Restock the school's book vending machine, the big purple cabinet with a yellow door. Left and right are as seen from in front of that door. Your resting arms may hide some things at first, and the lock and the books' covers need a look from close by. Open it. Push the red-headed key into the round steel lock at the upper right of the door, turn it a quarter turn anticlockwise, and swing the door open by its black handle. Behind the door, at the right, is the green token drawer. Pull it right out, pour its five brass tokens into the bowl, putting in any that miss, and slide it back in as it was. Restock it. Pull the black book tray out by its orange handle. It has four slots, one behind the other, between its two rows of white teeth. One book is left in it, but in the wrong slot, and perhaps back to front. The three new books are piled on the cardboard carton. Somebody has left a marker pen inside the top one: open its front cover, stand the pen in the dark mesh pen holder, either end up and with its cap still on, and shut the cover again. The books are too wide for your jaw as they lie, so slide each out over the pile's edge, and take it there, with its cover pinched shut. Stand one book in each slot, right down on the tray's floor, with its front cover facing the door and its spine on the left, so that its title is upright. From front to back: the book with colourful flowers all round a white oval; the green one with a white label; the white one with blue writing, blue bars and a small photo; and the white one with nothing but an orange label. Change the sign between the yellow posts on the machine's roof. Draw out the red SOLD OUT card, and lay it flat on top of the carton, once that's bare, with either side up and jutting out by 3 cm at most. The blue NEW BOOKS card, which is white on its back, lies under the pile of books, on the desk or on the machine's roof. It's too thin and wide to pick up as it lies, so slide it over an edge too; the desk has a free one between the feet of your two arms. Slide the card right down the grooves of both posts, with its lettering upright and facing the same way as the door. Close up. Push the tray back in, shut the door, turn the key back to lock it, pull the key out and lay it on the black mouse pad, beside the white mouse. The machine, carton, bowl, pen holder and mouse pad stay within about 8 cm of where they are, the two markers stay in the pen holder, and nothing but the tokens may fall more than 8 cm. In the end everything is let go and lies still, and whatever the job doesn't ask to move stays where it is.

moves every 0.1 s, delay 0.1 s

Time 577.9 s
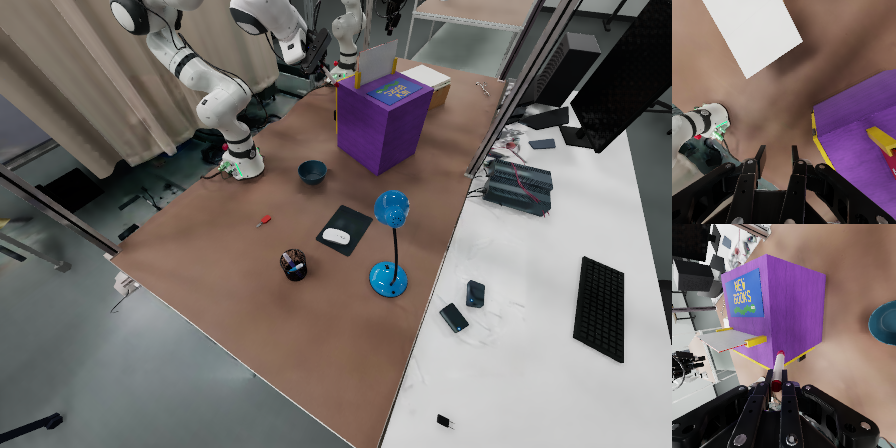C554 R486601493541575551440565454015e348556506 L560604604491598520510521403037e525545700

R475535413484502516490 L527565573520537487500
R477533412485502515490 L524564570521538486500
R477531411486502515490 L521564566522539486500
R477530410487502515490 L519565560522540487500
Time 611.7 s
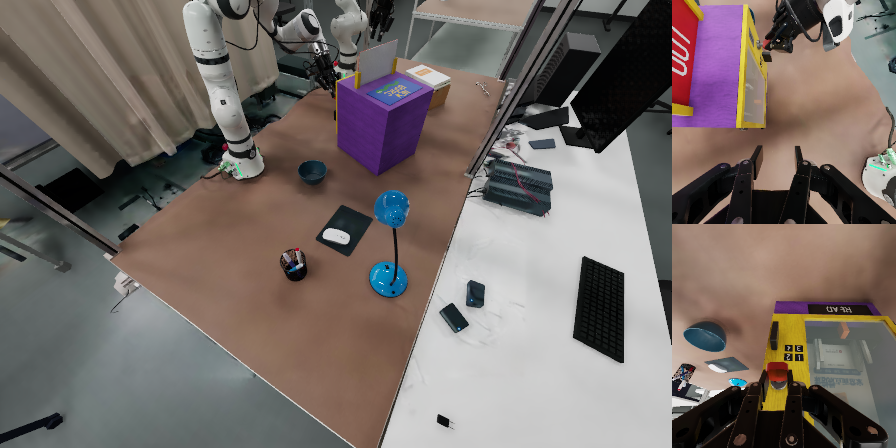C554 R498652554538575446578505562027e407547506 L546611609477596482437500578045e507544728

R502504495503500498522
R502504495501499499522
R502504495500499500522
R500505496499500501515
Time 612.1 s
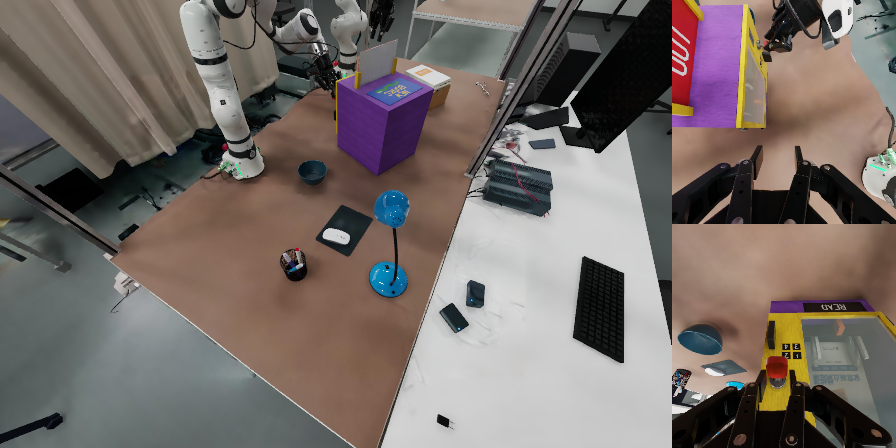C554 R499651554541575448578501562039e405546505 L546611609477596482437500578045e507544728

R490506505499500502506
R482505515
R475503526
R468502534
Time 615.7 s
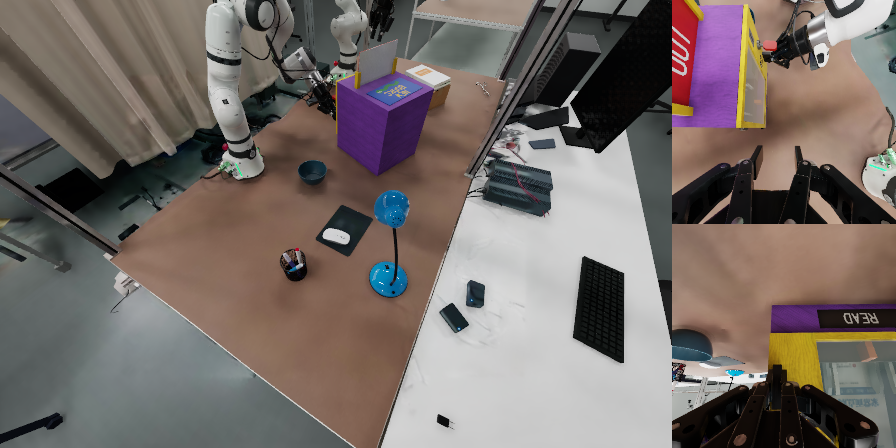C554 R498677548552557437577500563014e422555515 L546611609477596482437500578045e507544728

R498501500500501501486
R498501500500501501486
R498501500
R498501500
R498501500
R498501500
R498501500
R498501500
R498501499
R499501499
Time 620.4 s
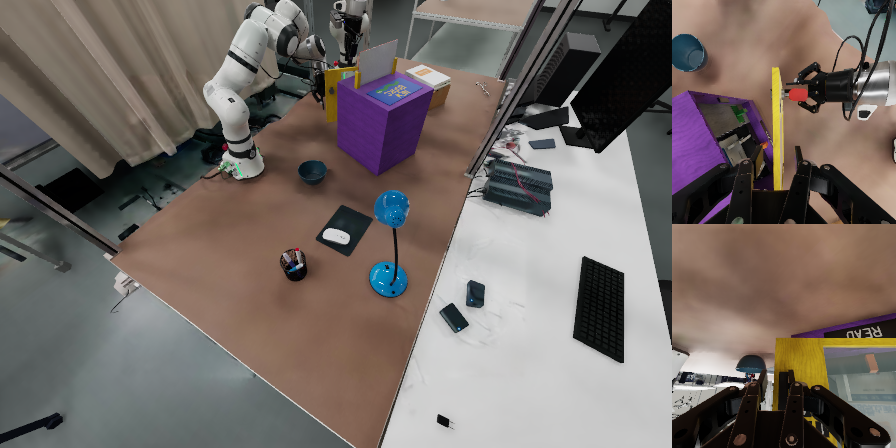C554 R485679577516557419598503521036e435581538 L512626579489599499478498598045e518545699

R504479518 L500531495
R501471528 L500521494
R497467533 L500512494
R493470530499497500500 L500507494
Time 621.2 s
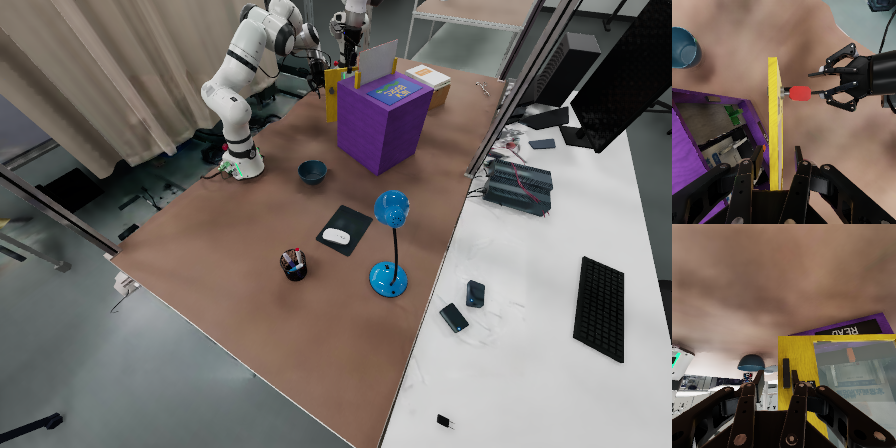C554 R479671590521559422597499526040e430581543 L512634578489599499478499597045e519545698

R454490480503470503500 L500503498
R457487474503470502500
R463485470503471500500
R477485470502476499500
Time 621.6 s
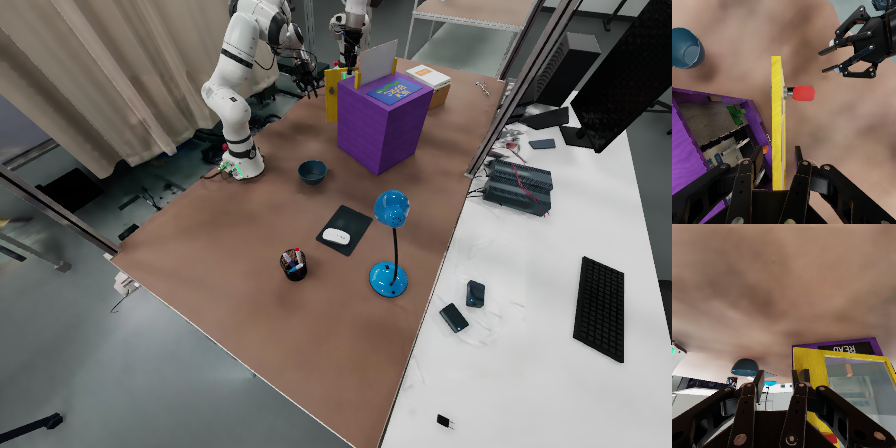C554 R464672591534563430589503546040e425571538 L512635578489599497478500597045e519545698

R488487473502481498500
R500489478501486498500
R507491484500490498500
R510492488500492498500
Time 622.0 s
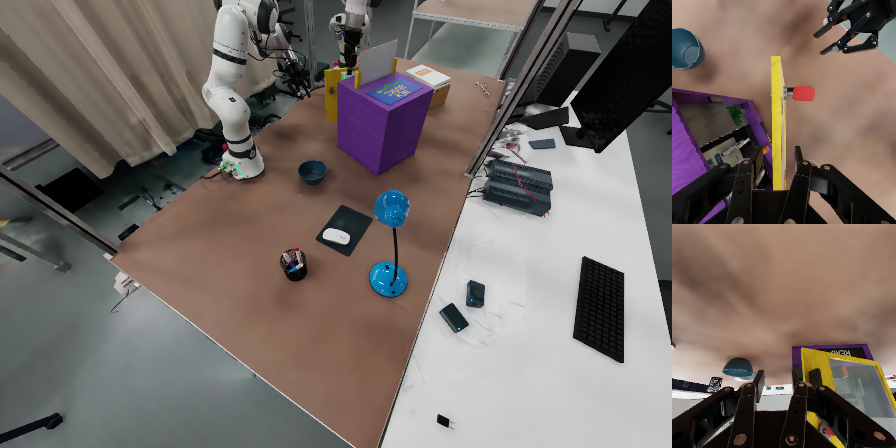C554 R457670587543565437582501557040e418562531 L512635577489599497478500598045e519545698

R511492492500493498500
R510492494500493499500
R510491495500493498500
R508492495500495498500
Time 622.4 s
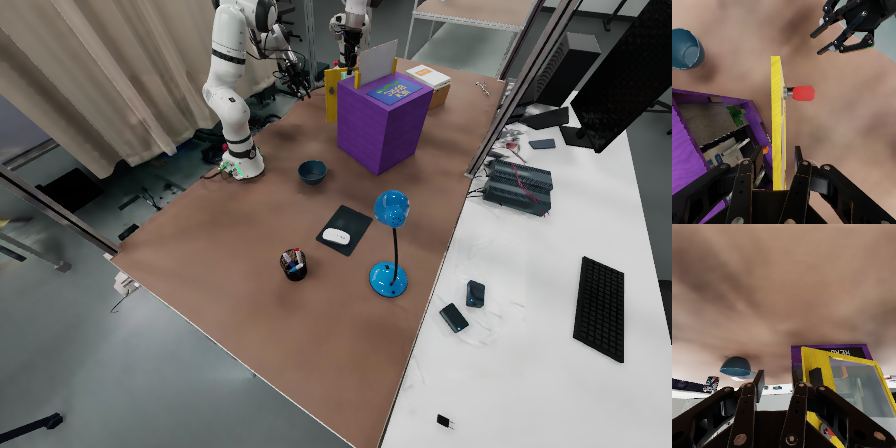C554 R458670585544565438581501559040e417560529 L512635577489599497478500598045e519545698

R505494496500496499500
R502496498
hold
hold
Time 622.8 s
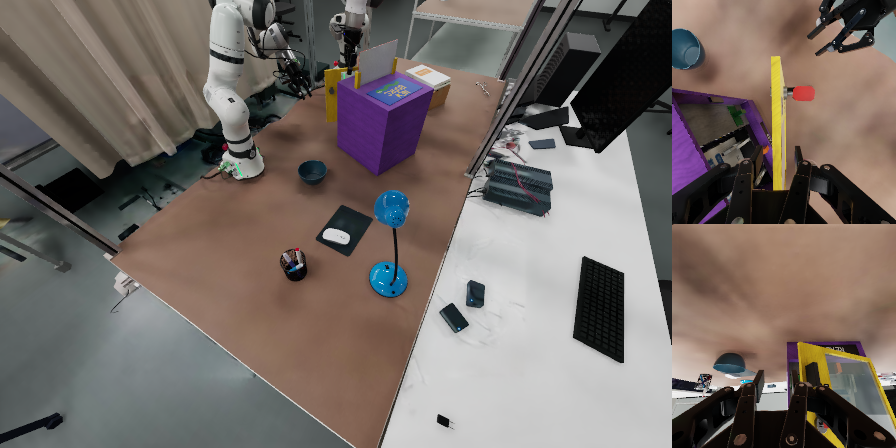C554 R459668584548564440578500563040e416558526 L512635577489599497478501598045e518545698

R500502502
R500502502
R500502502
R500502502
R500502502
R500502502
R500502502
R500502502
R500502502 L499500509501505500500
R500502502 L498500517501511499500
R501501502 L498499531501518499500
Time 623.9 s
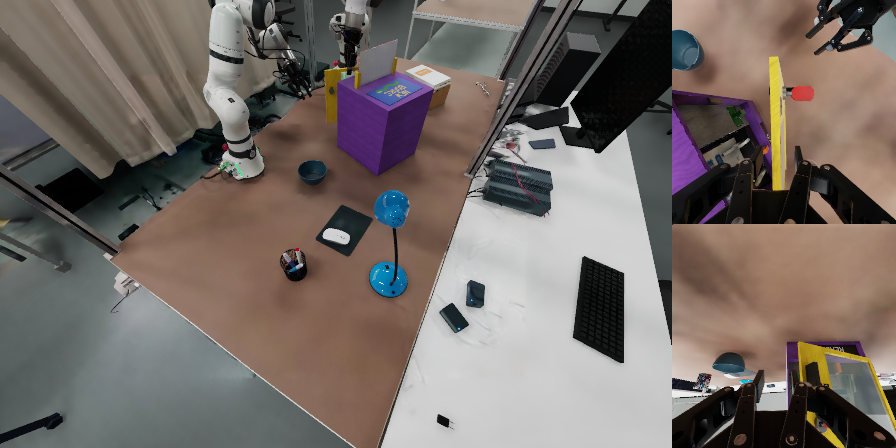C554 R459668584548564440578501563040e416558526 L512635578490599497481501598045e518545699

R501500502 L497498542501523498500
L499497551501523498500
L502496557501522498500
L507497560501520498500
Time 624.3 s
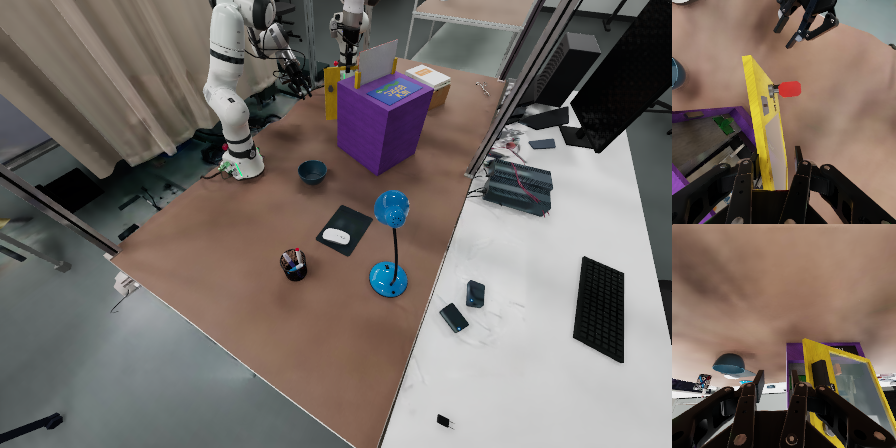C554 R459668585548565440578501563040e416558526 L511636587492600500502501600045e515544705

L512497561500518498500
R505500495503506494489 L516498559500517498500
R510501492507511489489 L520498558500517498500
R518503486514520480492 L524498555500517498500
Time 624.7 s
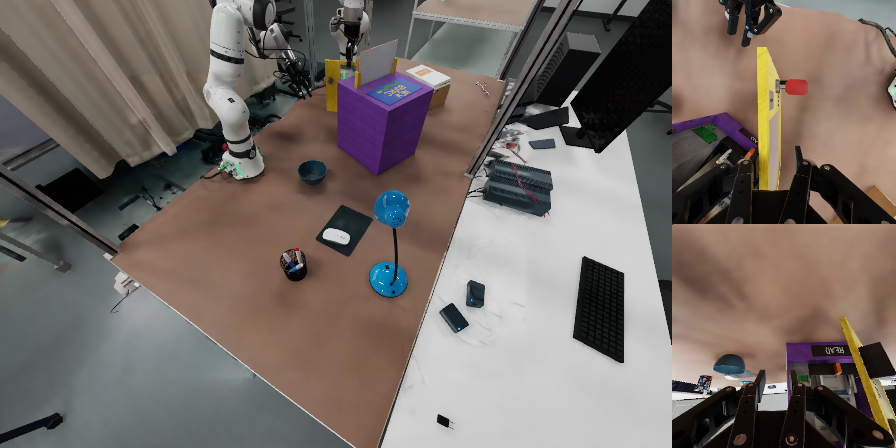C554 R460668584547565440579498561032e417558526 L515635601495600501522500598045e509543719

R523504482519526474500 L526499552500517498500
R526505479523530470500 L530499548500517499500
R527505476525531468500 L533499544500517498500
R526504474525532467500 L536499539499517498500
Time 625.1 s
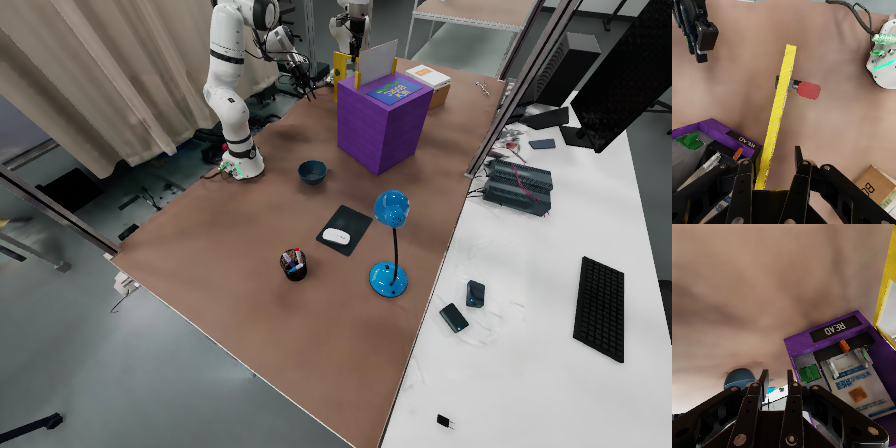C554 R467670581547564439588469535028e418559526 L523635615497600500538501592045e506545731

R524501473526532466500 L537499535499516497500
R522499474526532466500 L532499527500513497500
R521498474526532466500 L525499520500511497500
R520498475526533466500 L515499512501507498500
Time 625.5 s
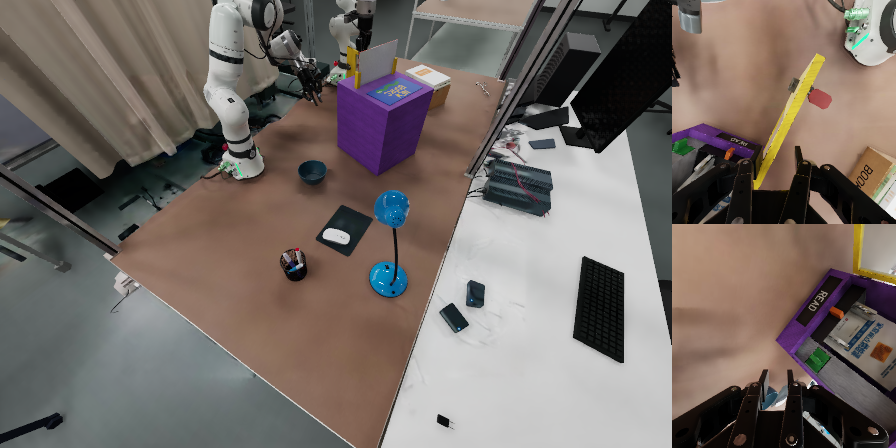C554 R475672575547563438577437494028e419558524 L534635623499600499551502586045e504547739

R520498475526533466500 L507500507501504498500
R520498475526533466500 L501489503
R519499475526532466500 L497477500501500499500
R518499475526532466500 L494464499502498499500
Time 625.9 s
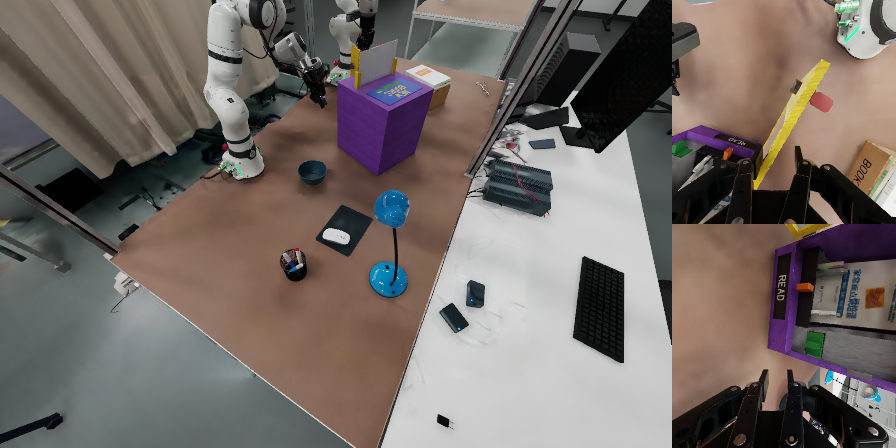C554 R482673571546563438549423458028e419557523 L536635625499600498555502584045e504547741

R518499475526532467500 L492453497502497499500
R518498475526533467500 L492456496502496499500
R519498475526533467500 L493464495502496499500
R519499475526533467500 L495478497503497500500
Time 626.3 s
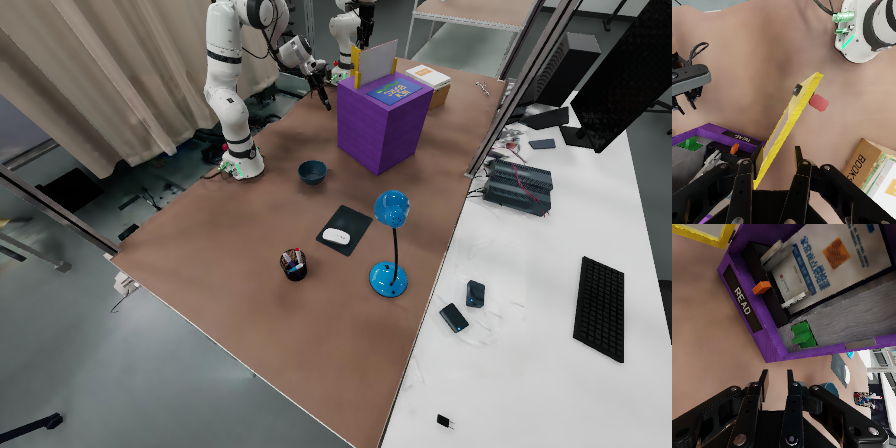C554 R490674564546563438497431427028e419557521 L534623625499600498554502584045e504548743

R519500474526532467500 L497489498503497500500
R519500474526532467500 L498495498503498500500
R519500473526532467500 L499497498503498500500
R517500475524529470500 L499497498503498500500
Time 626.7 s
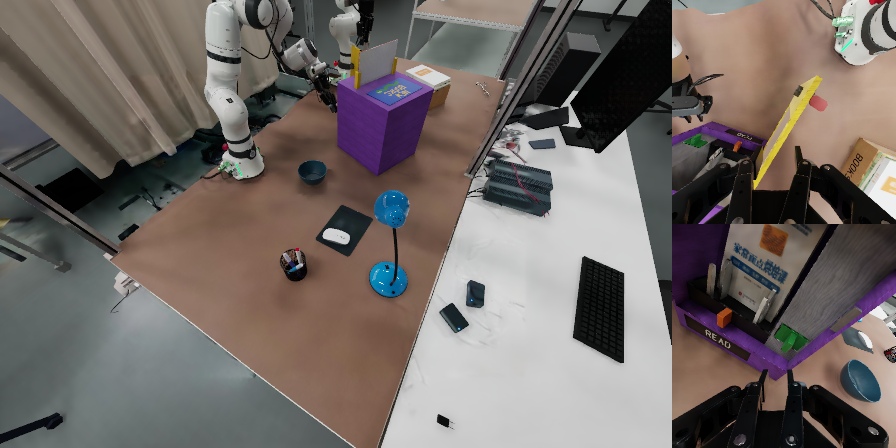C554 R498675559546564438451460422028e420556519 L534620625499600497553502585045e504548743

R515500476522526473500 L499497498503498500500
R509499481517519479500 L499497497503498499500
R505498485513514485500 L499498496
R499497489508508491500 L500500497
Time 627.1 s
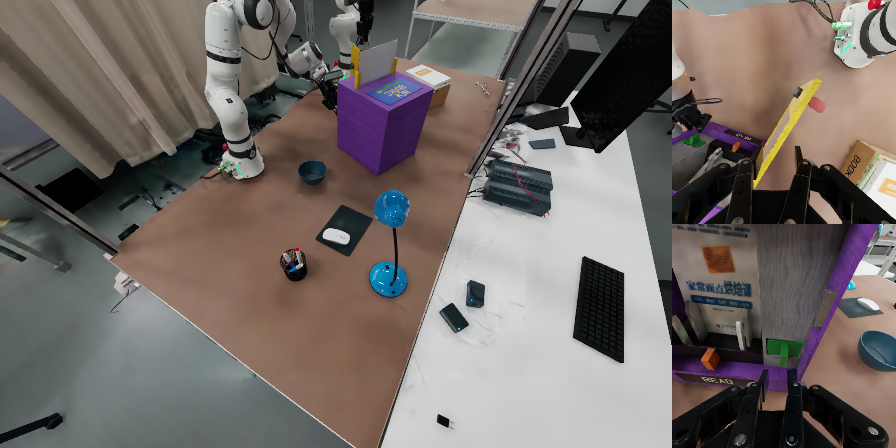C554 R504676554546564439427489433028e421556517 L533619625499600499552502585045e504548742

R496497492505504495500 L500501498
R494496493503501497500 L500501499
R494497494
R494497493
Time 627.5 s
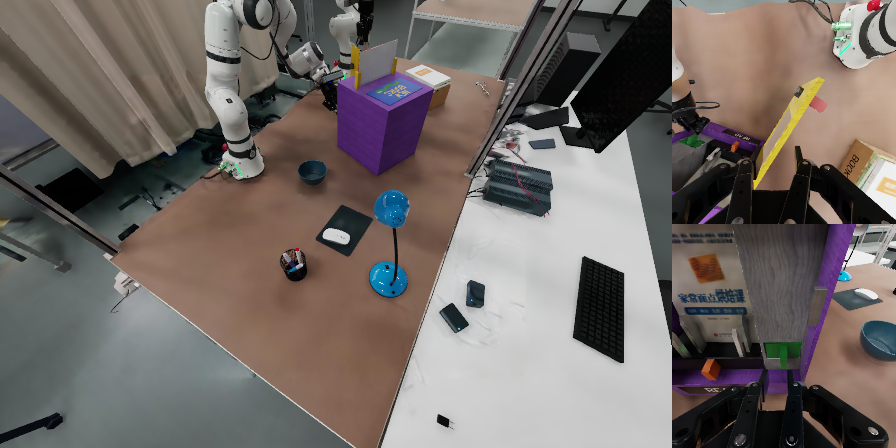C554 R505676553546564439421498438028e421556517 L533620624500600501551500586045e505547740

R494497493
R495497494
R496497495
R498498497
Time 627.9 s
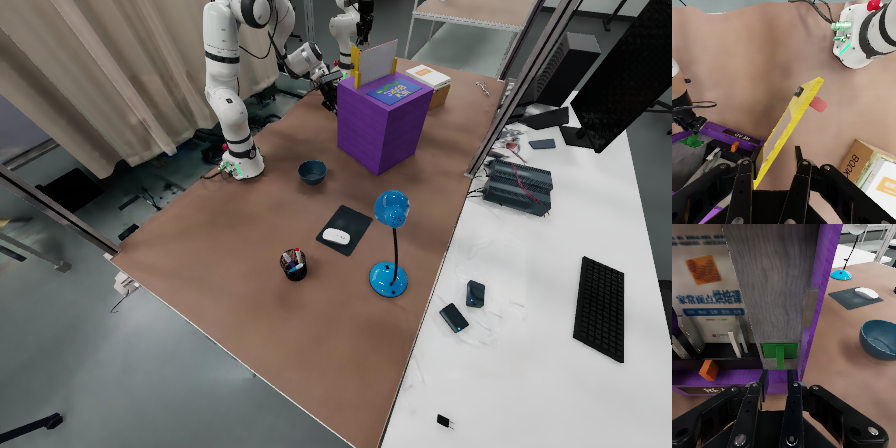C554 R504675552547565440422500438028e420555516 L533619624500600501552499586045e505547740

hold
hold
R501501501
R501501502
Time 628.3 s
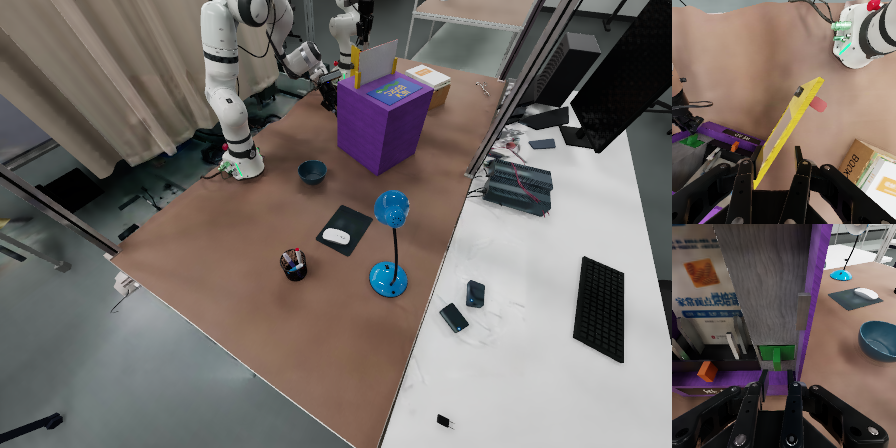C554 R503675551548565440422500438028e419554515 L533619624500600501552499586045e505547740

R501501502
R501501502
R501501502
R501501502
R501501502
R501501502
R503503500
R506504499
R508506497
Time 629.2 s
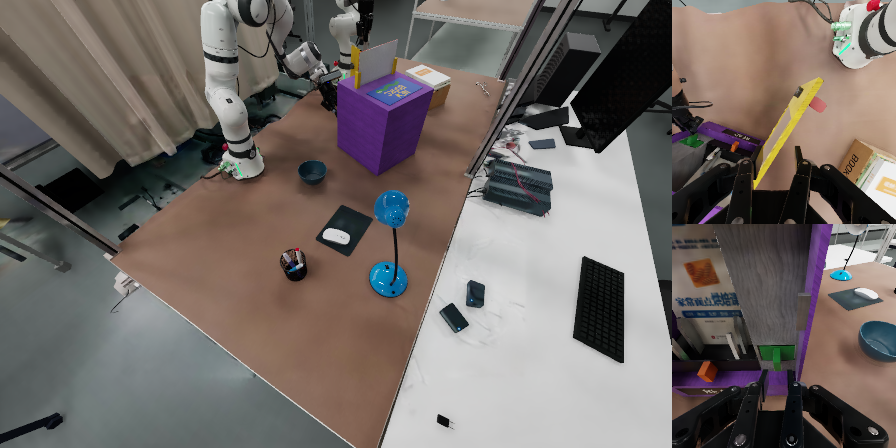C554 R503675551548565440422500438028e419554515 L533619624500600501551499586045e504547740

R509507496
R510509494
R510510493
R509511493
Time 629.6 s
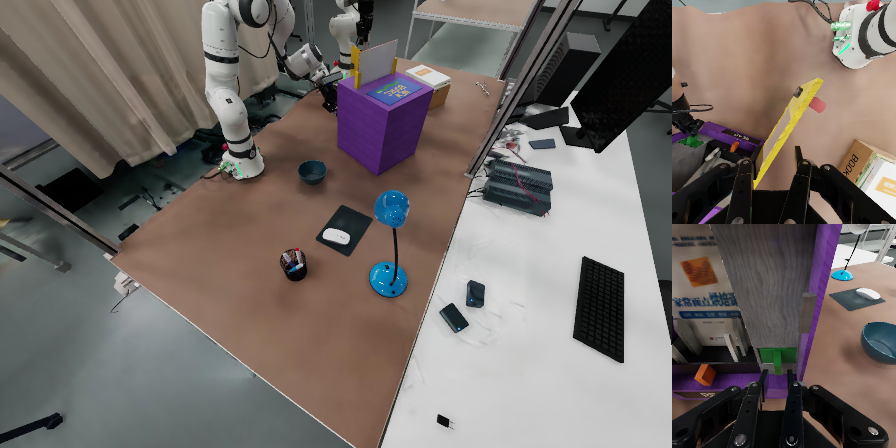C554 R505676549548564440422500438028e420554515 L533619624500600501551499586045e504547741

R509512492
R508512492
R508512492
R507511492
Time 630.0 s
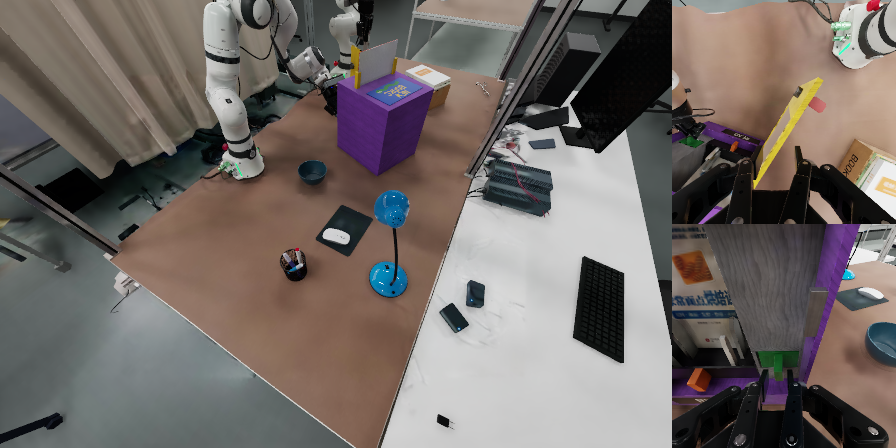C554 R508679547548565440422500438028e422555515 L533619624500600501551499586045e504547741

R507511492
R505510493
R504509493
R502507495
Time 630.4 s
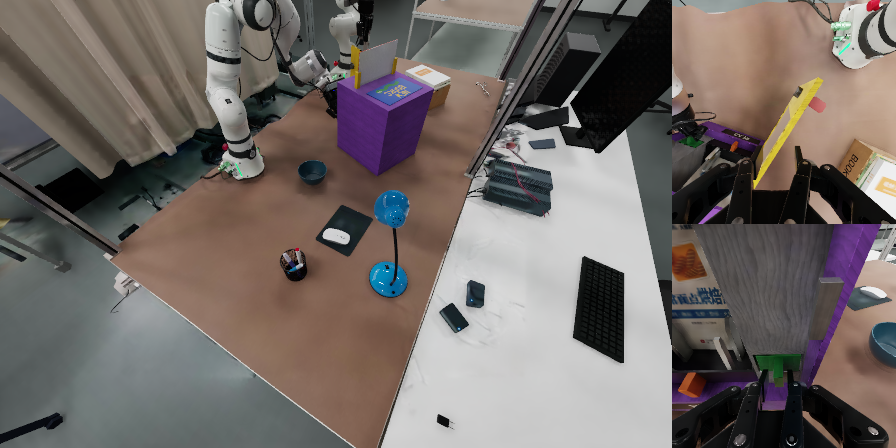C554 R510681545548565440422500438028e423556515 L533619624500600501551499586045e504547741

R501504497
R500503498
R500502499
R500502498500500500471
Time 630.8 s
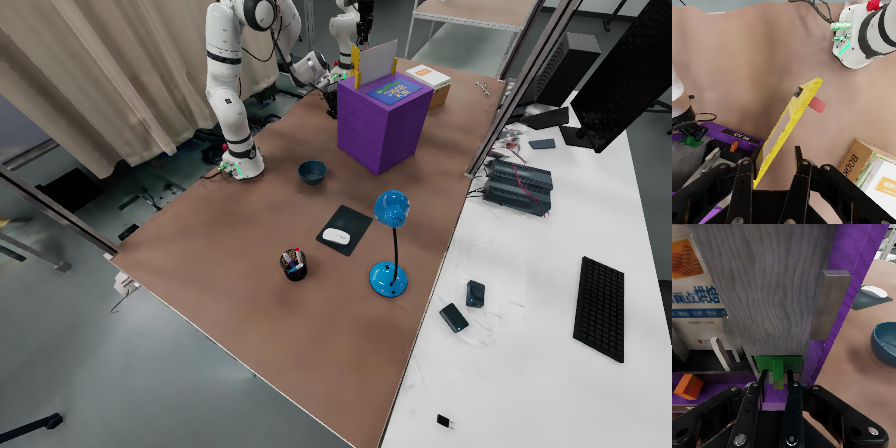C554 R510682544547565440422500438028e424556515 L533619624500600501551499586045e504547741

R500502498500500500471
R500502498500500500474
R499502499500500500484
R499502499500500500487
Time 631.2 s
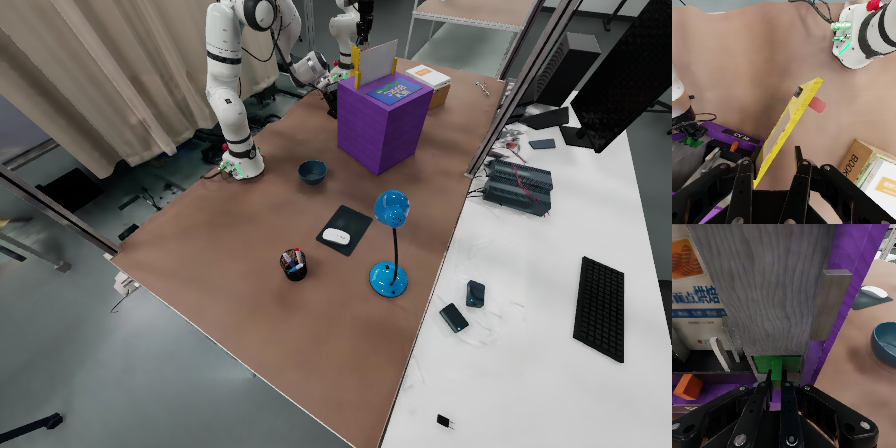C554 R510682544547565440422500438013e424556515 L533619624500600501551499586045e504547741

R499502499500500500487
R499502499500500500487
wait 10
R498501501
R498501503
R497501505
R495500507
R493500509
R491500512
R489500514
R486500517
R484499519
R483499520
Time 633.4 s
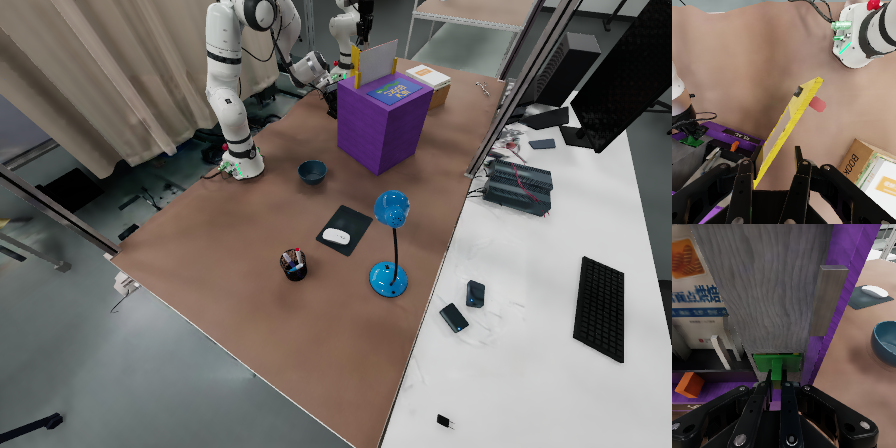C554 R510682544548564440422500437013e424556515 L533619624500600500551499586045e504547741

R482499521
R481498522
R479498524
R479498525
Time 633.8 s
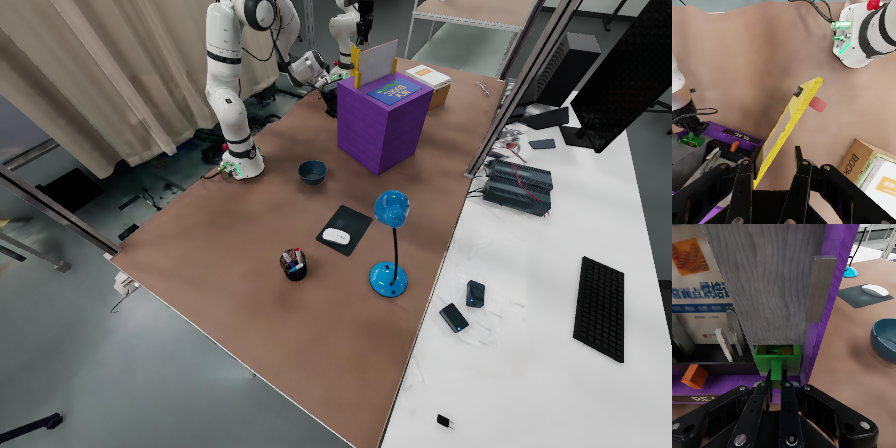C554 R507683547549564441423501437013e423557516 L533619624500600500551499586045e504547741

R478498525
R479497524
R479497524
R480497525499502502490
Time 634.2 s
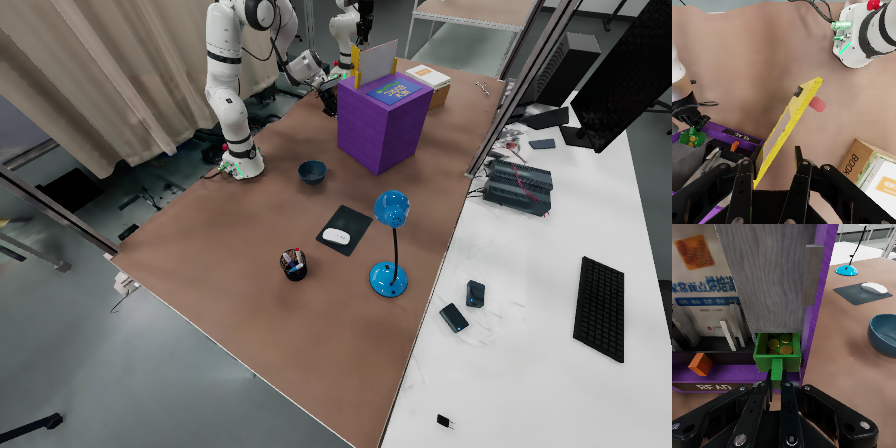C554 R504683551550564442423501436013e423557517 L533619624500600500551499586045e504547741

R480496526499502502490
R480496527499503502490
R479495527499503502490
R480495527499503501490
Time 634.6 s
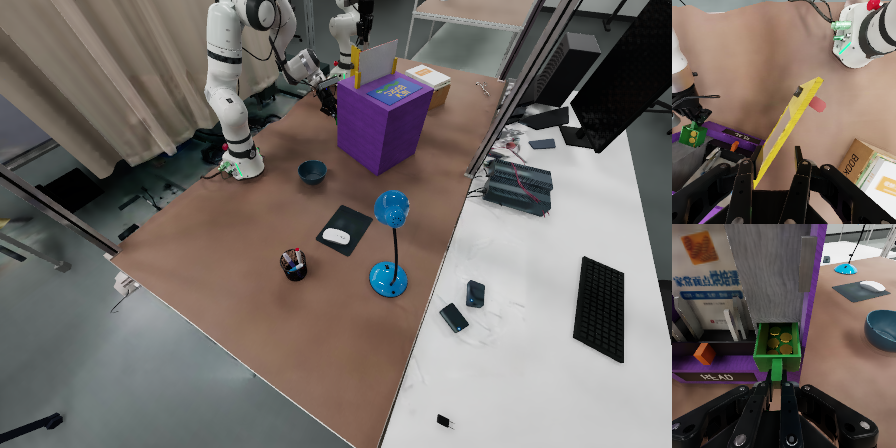C554 R500683555550564442423501436013e422557519 L533619624500600500551499586045e504547741

R481493526499503501490
R482491524499503501490
R484490522498503501490
R485489521498503501490
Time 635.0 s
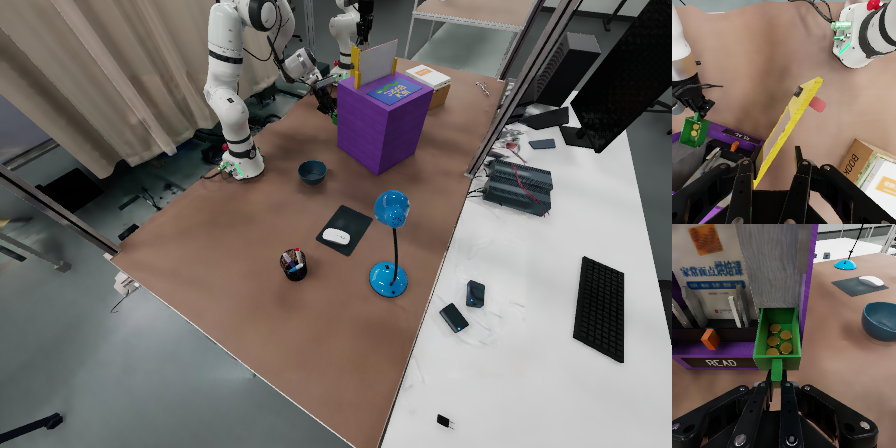C554 R496685560549565442423501436013e422558521 L533619624500600500551499586045e504547741

R485488521498503501490
R484488521498503500490
R483487524497503500490
R482486526497503500490
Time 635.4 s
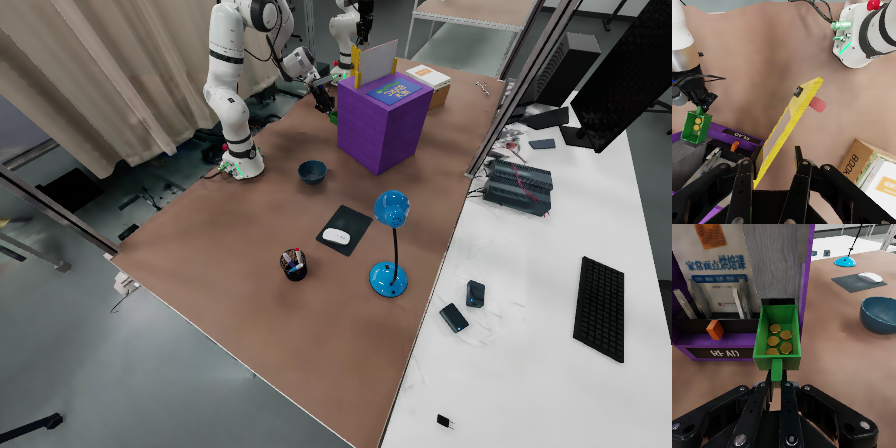C554 R492685565549566443424501435013e422559523 L533619624500600500551500586045e504547741

R483486527497503500490
R485487525497503501490
R489487518497504501490
R492487512498504501490
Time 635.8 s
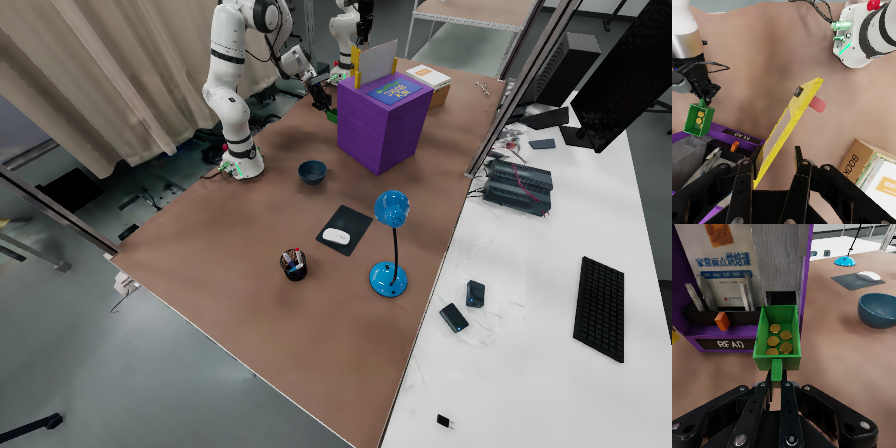C554 R489685571550565443424501435013e422561526 L533619624500600500551500586045e504547741

R494487508498504501490
R495486506498503501490
R495486505497503500490
R495486504497503500490
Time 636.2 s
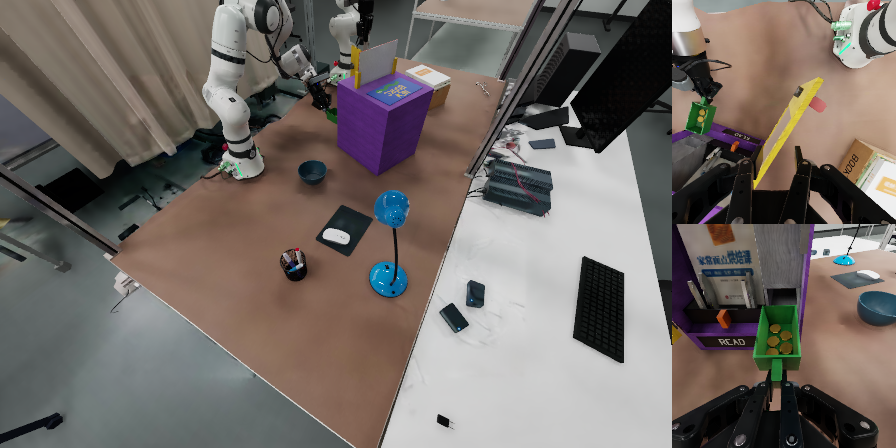C554 R488685573549565443423501436013e422562527 L533619624500600500551500586045e504547741

R495487504497502501490
R496491503
R498495501
hold
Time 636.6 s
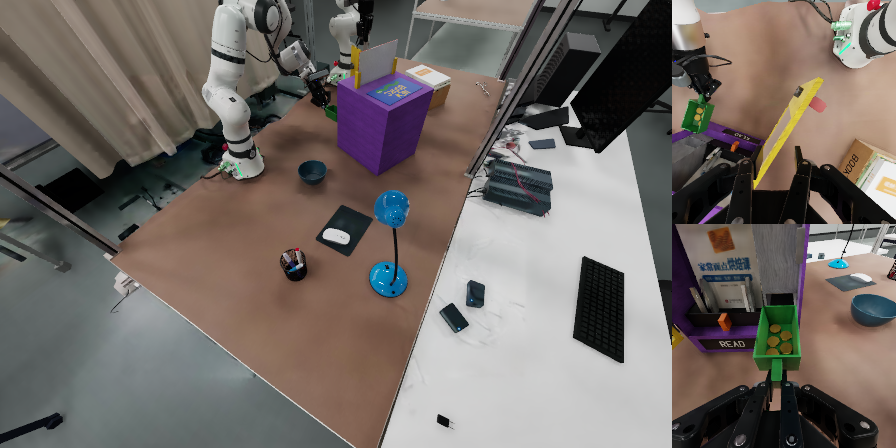C554 R487682574548565441422501438013e422562528 L533619624500600500551500586045e504547741

R501501498
R501502498
R501501499
hold
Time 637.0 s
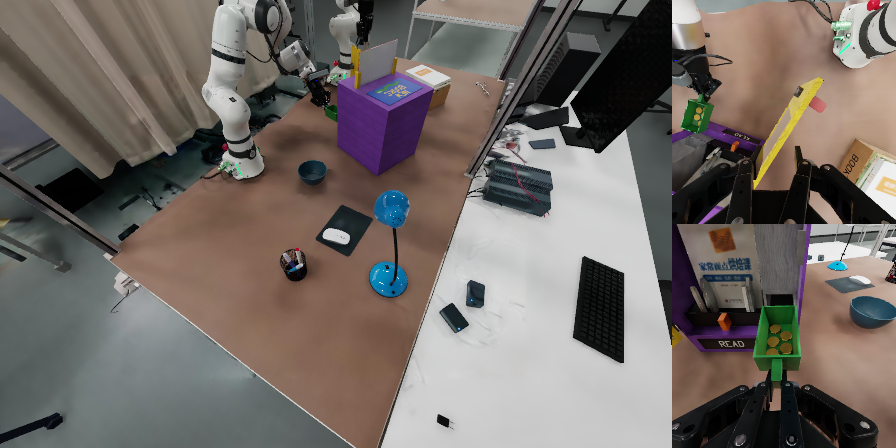C554 R487682574547564440422499437013e422562528 L533619624500600500551500586045e504547741

R502500499
R502499499
R502499499
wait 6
R491504499502500504490
R481507497503501509490
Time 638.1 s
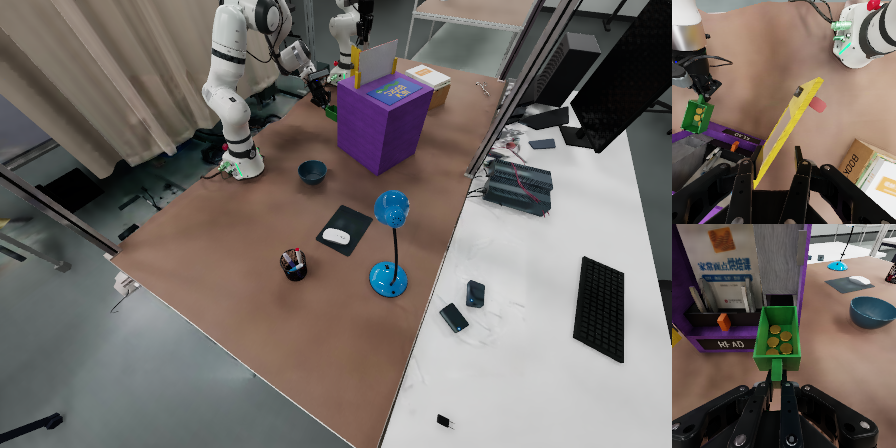C554 R487682574547564440422499438013e422562528 L533619624500600500551500586045e504547741

R462514493507502517490
R447517489510503524490
R437515479515506528490
R433510471519510530490
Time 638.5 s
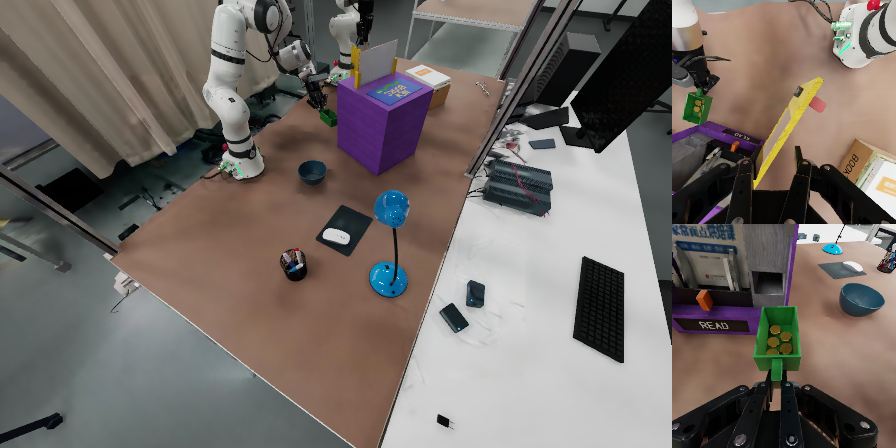C554 R480686574536573441421490439013e422561526 L533619624500600500551500586045e504547741

R441500460522514527490
R450490453523518524490
R464478443523522519490
R474469436523526516490
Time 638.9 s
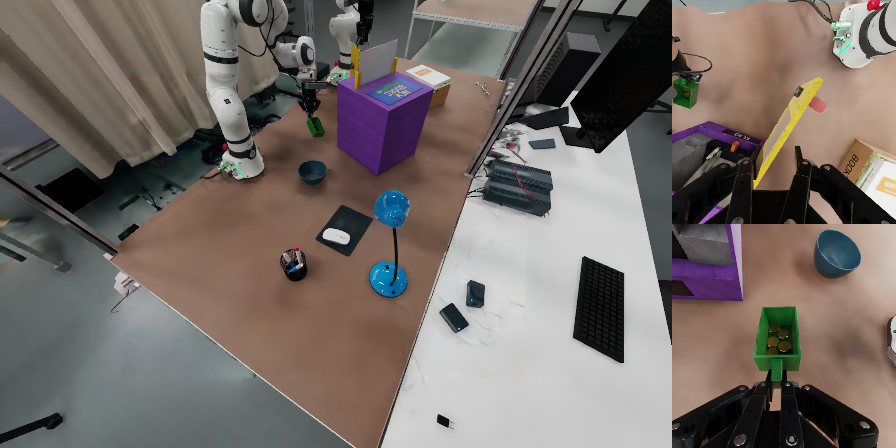C554 R461689566497591458418474449013e415552513 L533619624500600500551500586045e504547741

R488461429522529511490
R498456424522531507490
R508455422520531502490
R511456421519531499490
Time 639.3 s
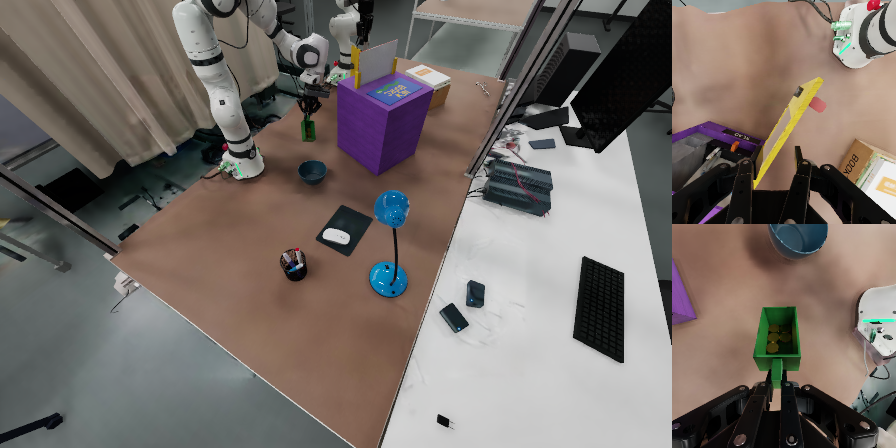C554 R459678547473595484410469468013e399545499 L533619624500600500551500586045e504547741

R512461420516530495490
R513467421515530492490
R511479425513526488490
R509490429511522484490
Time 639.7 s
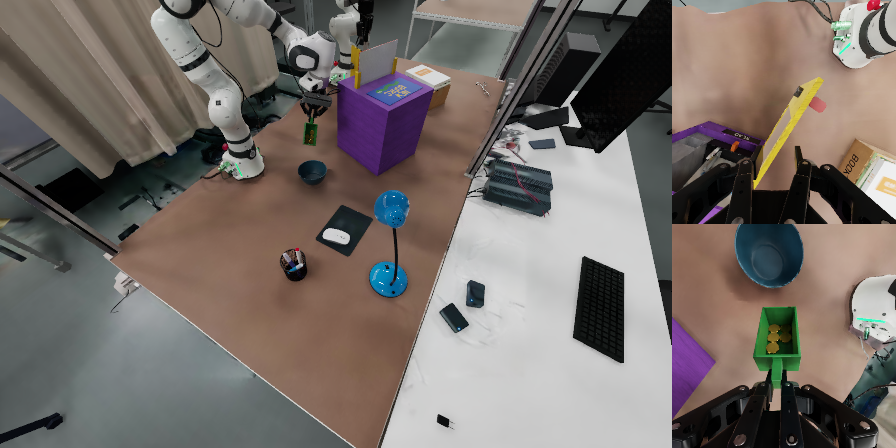C554 R467667523476597508403477492013e381544491 L533619624500600500551500586045e504547741

R506502441507515481490
R503509451504510480490
R499511467502506483490
R497509477501504487490
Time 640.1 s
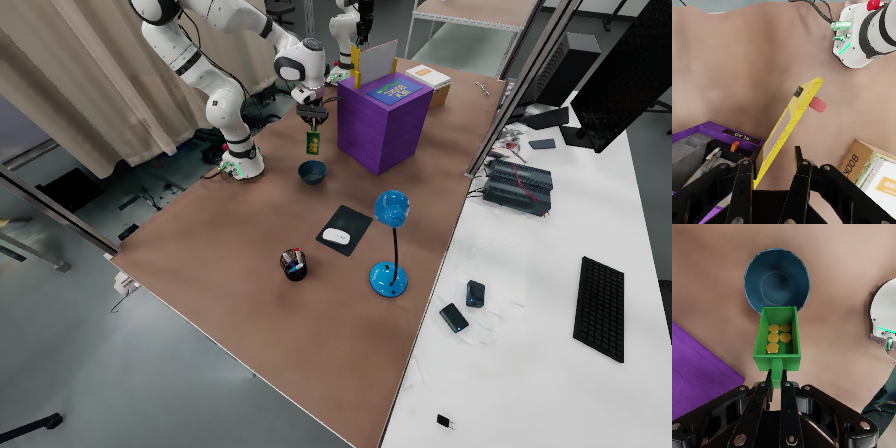C554 R472666504494598518400493504013e369545488 L533619624500600500551500586045e504547741

R496506488501503491490
R497503493501503495490
R497501497501503497490
R498501497501503498490
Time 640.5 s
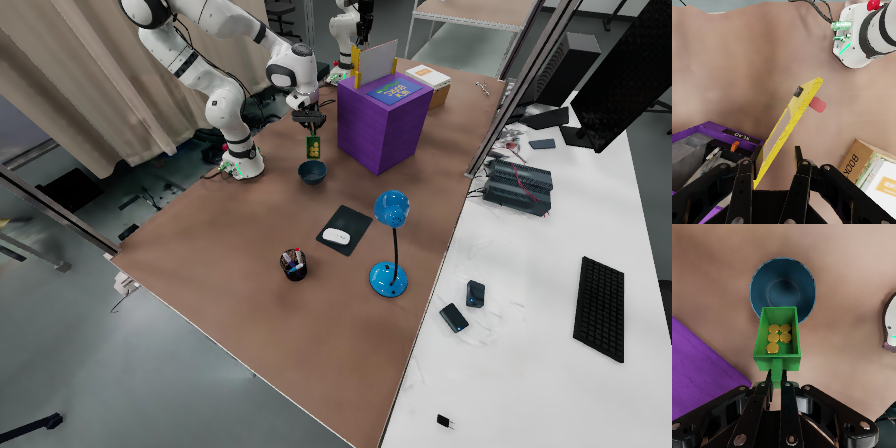C554 R471668501502598518400501505013e363547488 L533619624500600500551500586045e504547741

R499501497500503498490
R499501497500502498490
R498501498
R498501499
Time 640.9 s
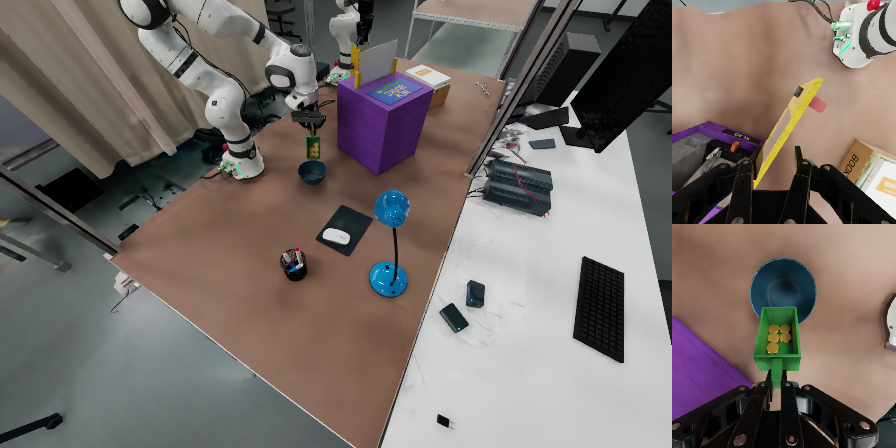C554 R471668500503598518400502506013e362547488 L533619624500600500551500586045e504547741

hold
hold
hold
hold
